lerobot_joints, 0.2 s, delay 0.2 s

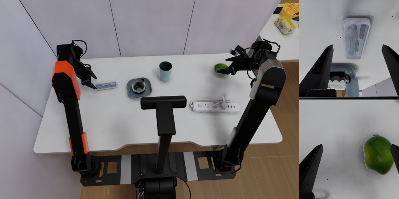R joints -23 117 -97 41 47 -58, 445 -377 120, 54 55 -63, 73 -69 3, 93. L joints 6 136 -134 84 -21 -91, 418 317 51, 4 -34 -94, 99 14 -1, 69. Camera -174 31 833, 51 -1 -86, -4 -100 -1
{"right_j1.pos": -22.7, "right_j2.pos": 116.9, "right_j3.pos": -96.9, "right_j4.pos": 40.7, "right_j5.pos": 46.8, "right_j6.pos": -58.3, "right_grip.pos": 99, "left_j1.pos": 5.9, "left_j2.pos": 135.6, "left_j3.pos": -134.3, "left_j4.pos": 83.8, "left_j5.pos": -20.7, "left_j6.pos": -91.1, "left_grip.pos": 74}

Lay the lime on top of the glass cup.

{"right_j1.pos": -26.8, "right_j2.pos": 124.3, "right_j3.pos": -107.9, "right_j4.pos": 49.9, "right_j5.pos": 48.7, "right_j6.pos": -64.4, "right_grip.pos": 100, "left_j1.pos": 6.0, "left_j2.pos": 135.6, "left_j3.pos": -134.3, "left_j4.pos": 83.8, "left_j5.pos": -20.7, "left_j6.pos": -91.1, "left_grip.pos": 73}
